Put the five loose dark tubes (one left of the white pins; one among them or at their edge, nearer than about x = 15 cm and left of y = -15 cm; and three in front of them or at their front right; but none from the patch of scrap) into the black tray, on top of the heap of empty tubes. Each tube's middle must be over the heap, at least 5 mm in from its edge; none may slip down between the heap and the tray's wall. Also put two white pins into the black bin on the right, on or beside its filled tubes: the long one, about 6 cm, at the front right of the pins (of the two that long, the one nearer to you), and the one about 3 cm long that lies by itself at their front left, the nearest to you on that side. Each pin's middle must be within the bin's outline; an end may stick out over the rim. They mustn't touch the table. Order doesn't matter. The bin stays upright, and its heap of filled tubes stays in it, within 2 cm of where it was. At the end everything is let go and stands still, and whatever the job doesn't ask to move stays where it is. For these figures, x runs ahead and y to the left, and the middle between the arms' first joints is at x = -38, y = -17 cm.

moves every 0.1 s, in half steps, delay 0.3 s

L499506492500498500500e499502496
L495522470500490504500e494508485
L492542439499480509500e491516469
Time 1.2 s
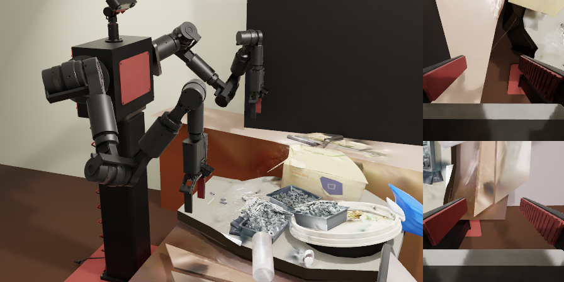C520 R487673586498600502464501407088e436640577 L552669801500600498467498406087e523643838

L488560409498474511500e485522454
L481576385500468511500e479526442
L473590369502464510500e473528431
L463598360503464508500e468528424
L453602355504464505500e464526420
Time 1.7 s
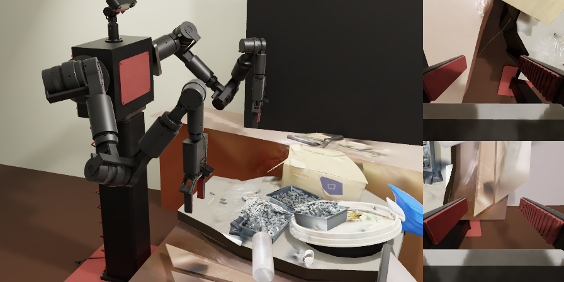C520 R487673586498600502464501407087e436640577 L550680783495600497486496401087e521646829

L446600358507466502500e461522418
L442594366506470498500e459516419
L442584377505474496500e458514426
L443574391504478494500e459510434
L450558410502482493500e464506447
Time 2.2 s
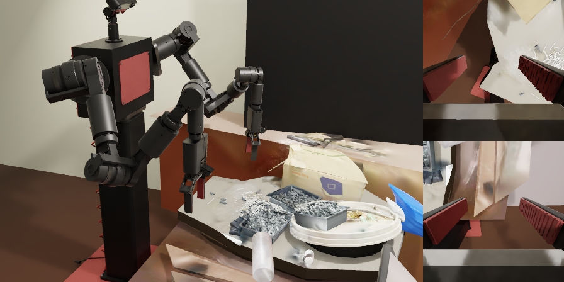C520 R487673586498600502464501407087e436640577 L540705747494600499520500402087e513651810

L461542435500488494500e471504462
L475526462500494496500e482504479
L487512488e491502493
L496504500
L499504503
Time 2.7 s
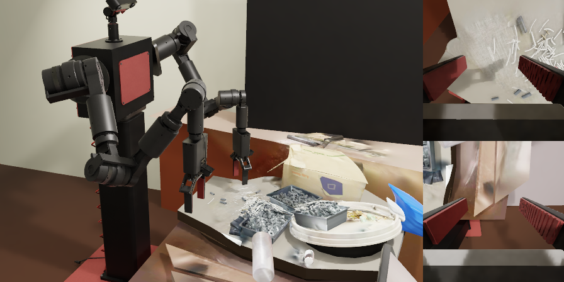C520 R487673586498600502464501407087e436640577 L529717726500600500534500406087e505653798

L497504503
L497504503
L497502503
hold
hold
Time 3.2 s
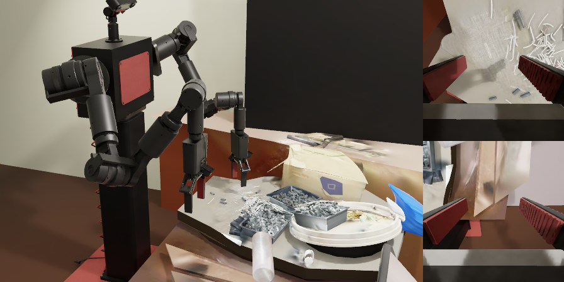C520 R487673586498600502464501407087e436640577 L529717725501600500534500406087e505652797

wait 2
L512500504500500500460
L522500509500498500460
L528500511500498500460
L528500511500498500471e532486518
L528500511500498500490e535484521
L531500514
L528500511
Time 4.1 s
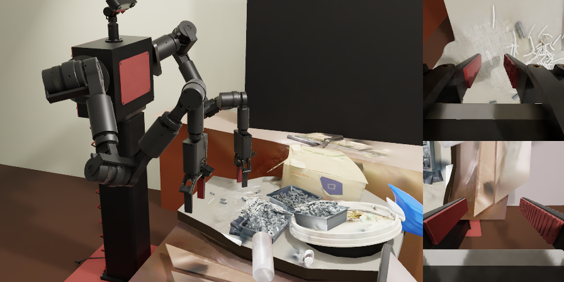C520 R487673586498600502464501407087e436640577 L533718727500600500536500407032e507652798

L520500508
L517498506
L517498506
L517500506500498500500
L515500505e517490511
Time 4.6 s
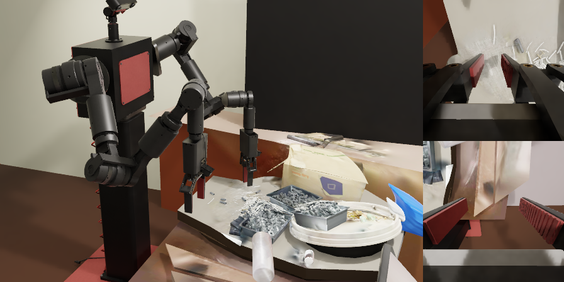C520 R487673586498600502464501407087e436640577 L539718730500600500536500407032e512649801

L515500505e517490511
L515500507
L512500504
L510500503
L510498503
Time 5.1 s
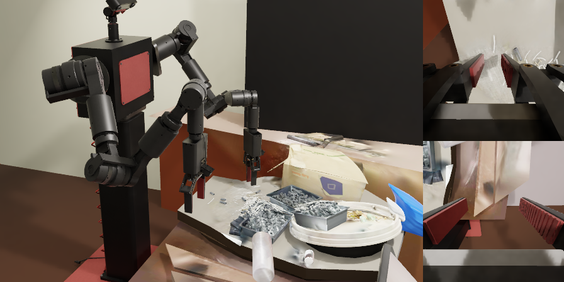C520 R487673586498600502464501407087e436640577 L543718731500600500537500407032e515648803

L510498503
L508500504500498500500
L505500502
L505500502
L507500502
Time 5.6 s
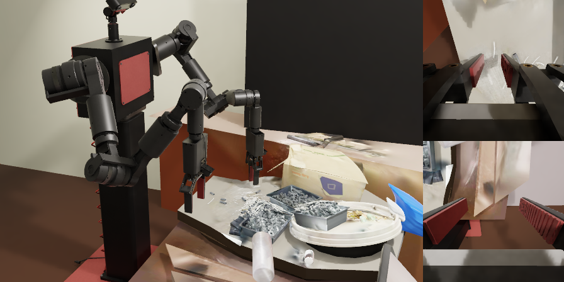C520 R487673586498600502464501407087e436640577 L545718732500600500537500407032e516647803

L507500502
L505500502
L505498502
L504498500
L504500500
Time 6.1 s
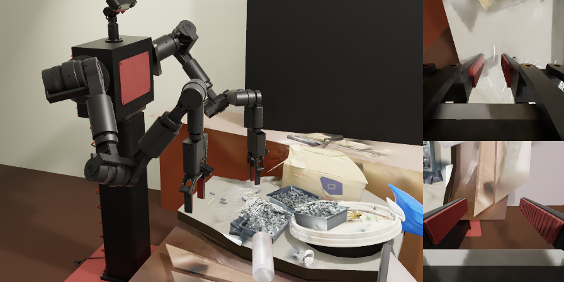C520 R487673586498600502464501407087e436640577 L546718733500600500538500407032e516647803

L504500500
L505500502
L505500502
L505500502
hold
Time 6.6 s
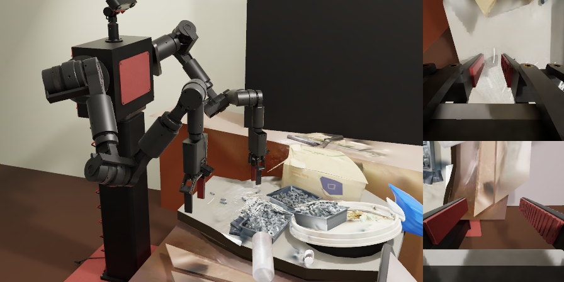C520 R487673586498600502464501407087e436640577 L547718733500600500537500407032e517647804

hold
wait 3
L500502500500500500488
L502504499500500500488
L501504497500502500491
hold
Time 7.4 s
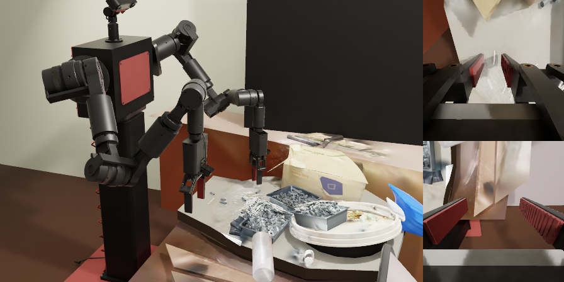C520 R487673586498600502464501407087e436640577 L548718733500600500538500407029e517647804

L500504500
L500504500
L499504498500502500500
hold
L500504500
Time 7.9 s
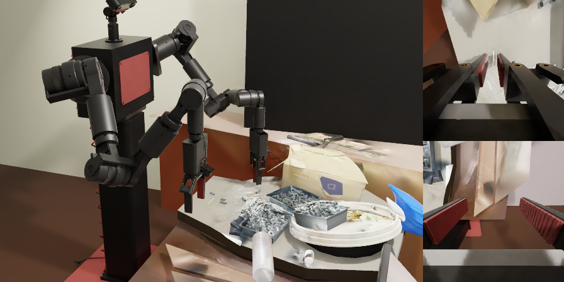C520 R487673586498600502464501407087e436640577 L549719733500600500537500407018e517647804

L500506500500502500500
L499506498
hold
L500502500500502500500
L500504500
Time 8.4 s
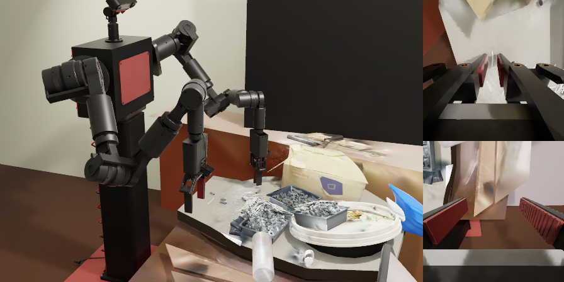C520 R487673586498600502464501407087e436640577 L549720733501600500535499406018e517647804

L499506498500502500500
L499504498
L500504500
L500504500
L500506500
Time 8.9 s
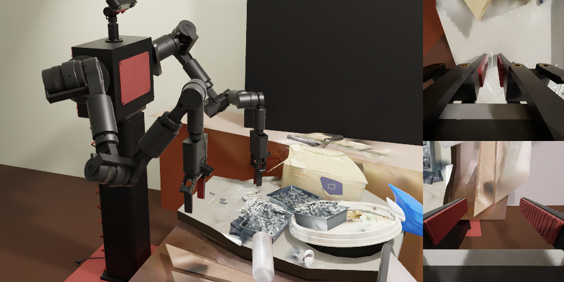C520 R487673586498600502464501407087e436640577 L549720732501600500534500406018e517647804

L500506500
L500506500
L500506500
L500506500
L500504500
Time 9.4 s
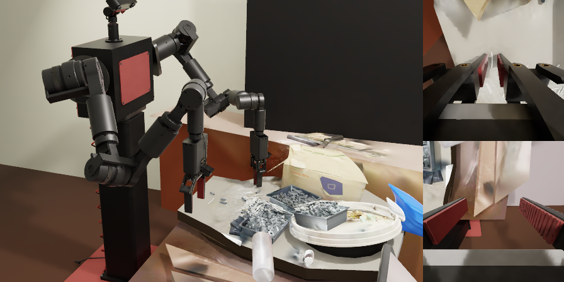C520 R487673586498600502464501407087e436640577 L549721733501600500534500406018e517647804

hold
L500504500
L500506500
L501506502
L500506500
hold
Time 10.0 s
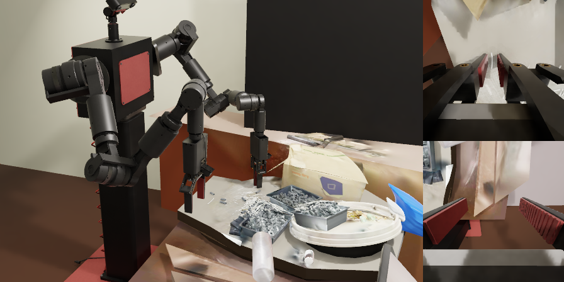C520 R487673586498600502464501407087e436640577 L549723733500600500534500406018e517647804

L500500500
hold
L500500500
L500498500
L499496503
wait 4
L500502500500500500489
L500506500500500500489
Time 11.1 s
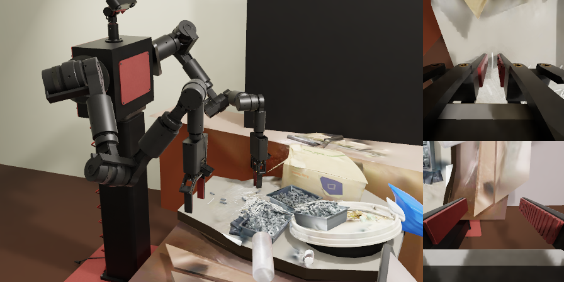C520 R487673586498600502464501407087e436640577 L549723733500600500534500406018e517647804

L500508500500500500492
L502506499
hold
hold
hold
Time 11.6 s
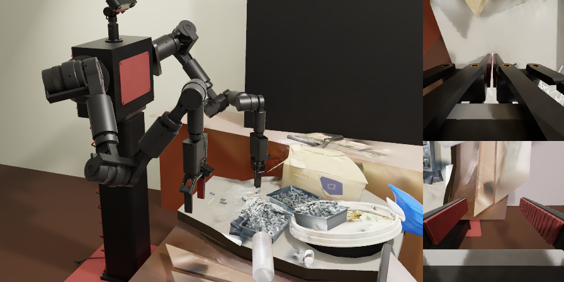C520 R487673586498600502464501407087e436640577 L549723733500600500534500406004e517647804

hold
hold
L500502500500500500496
hold
L499502503
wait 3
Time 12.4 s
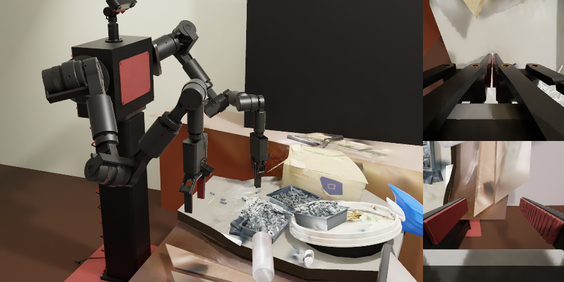C520 R487673586498600502464501407087e436640577 L549723733500600500534499406002e517647804

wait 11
L500486500
L500472500
L500432500
L501394497
L503428497
L503476497
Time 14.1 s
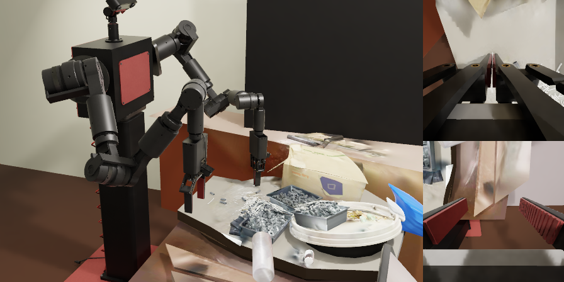C520 R487673586498600502464501407087e436640577 L548717733500600501534501406002e517646803

hold
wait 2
L498498488499504498498e502496495
L492490456498518494498e509484479
L484480416495536491498e517468460
L476470388495550487498e523452442
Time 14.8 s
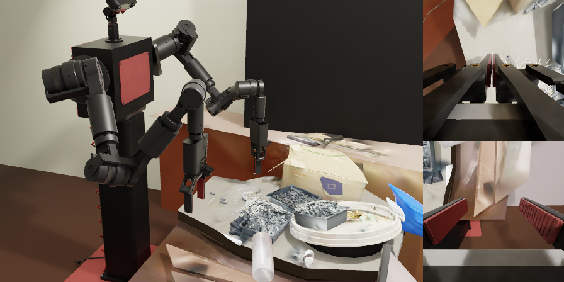C520 R487673586498600502464501407087e436640577 L548708732501600500533500405002e521642800

L467466371496558482498e525438429
L465464366497564480498e522426421
L468468373500566477498e517418419
L476470388504562475498e511414421
L488472404506556475498e505414428
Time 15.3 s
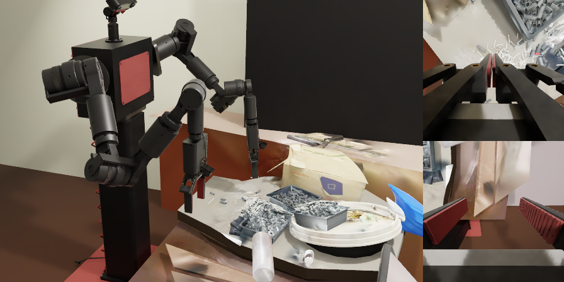C520 R487673586498600502464501407087e436640577 L542701705511599494487495401002e525630788

L501474421506548475498e501420438
L509478439506538476498e497432450
L514484457504526482498e495448463
L511488472502514489498e496468478
L505494490500506496498e498486490
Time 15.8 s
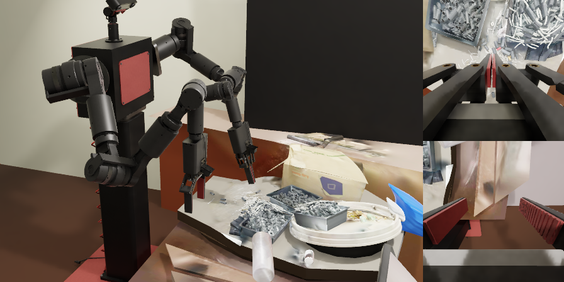C520 R487673586498600502464501407087e436640577 L539695682528595489443507418002e527612772

hold
hold
hold
hold
L503496473492500503498e495504498
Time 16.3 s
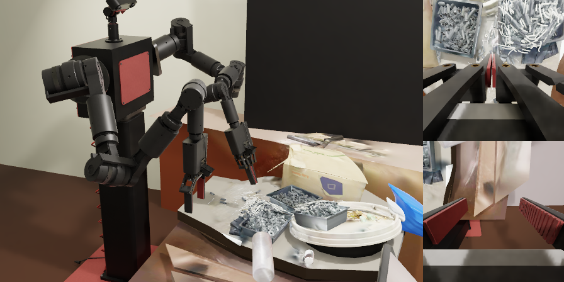C520 R487673586498600502464501407087e436640577 L540694678532594488438511422002e525607768

L515484409476500509498e487520494
L535474357459498515498e475536490
L554478350452494515498e469546492
L560494386458490513500e470544494
L543508437476492509500e480532497
L518508479491496503500e490514497
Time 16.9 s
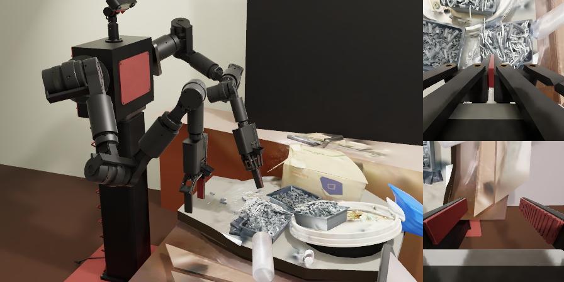C520 R487673586498600502464501407087e436640577 L547689654525590464438486423000e523611767

L502502495
hold
hold
hold
L499470515500500500540
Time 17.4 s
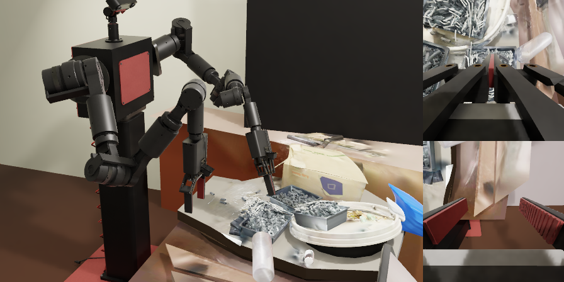C520 R487673586498600502464501407087e436640577 L553690646523587455442476423000e520616767

L498440530500500500540
L499426539500502500540
L502426540500500500521
L502456523500500500507
L502486506
hold
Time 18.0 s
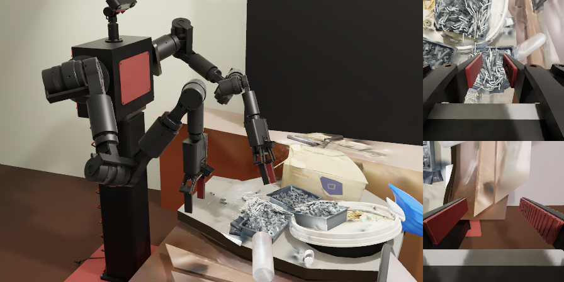C520 R487673586498600502464501407087e436640577 L551677653522587456441476423043e525615771

hold
hold
L508566574515498507500e514518531
L507698749552494526500e537552601
L506664713544494522500e529542585
L480674776553494527500e526546610
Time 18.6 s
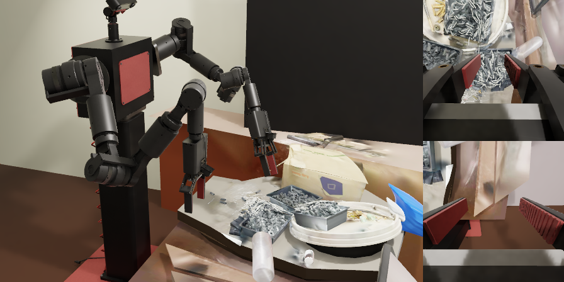C520 R487673586498600502464501407087e436640577 L551679658520588458441477423044e528616777

L474612691535498521500e518530577
L476594684535496519500e511526571
L483542592516500509500e504510535
L494520541508498504500
hold
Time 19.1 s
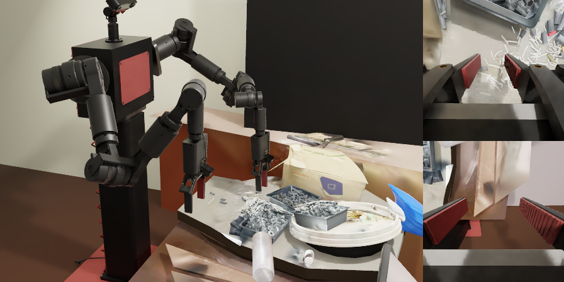C520 R487673586498600502464501407087e436640577 L548716714501600496446497416044e534624795

hold
hold
hold
L500502500500504500496
L497504499500508500500
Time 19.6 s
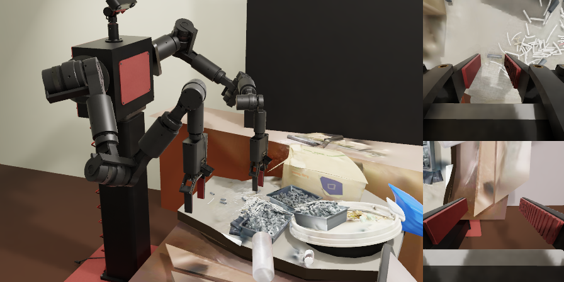C520 R487673586498600502464501407087e436640577 L548719720500600500447500415044e534625799

L497504499500508500500
L499504498500508500500
L499504498500508500500
L497504499500508500500
L497504499500508500500
L497504499500508500500
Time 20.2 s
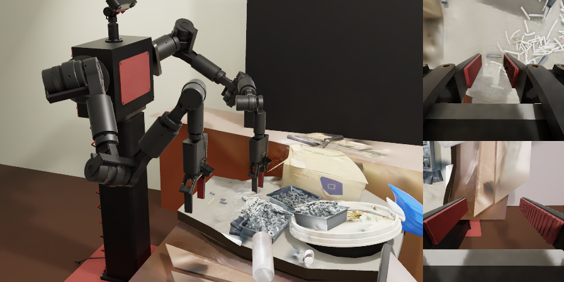C520 R487673586498600502464501407087e436640577 L548720720500600500442500419041e534625798

L499504498
L500504500
L500506500
L500506500
L500504500
